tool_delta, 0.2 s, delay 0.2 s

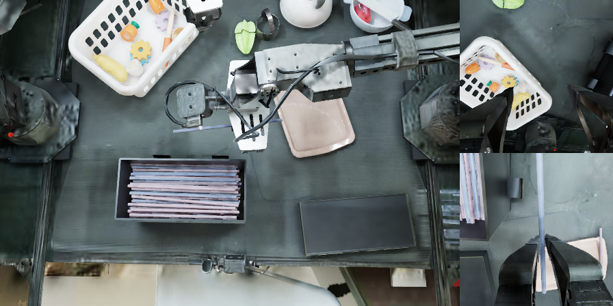R 2 664 195, -17 99 -2, -9 0 100, 4. L -70 558 367, 0 100 1, 26 1 -97, 62. Camera 838, -3 98 21, 100 3 0

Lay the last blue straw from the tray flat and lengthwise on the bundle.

R541467490500500502496 L500500500500500500499
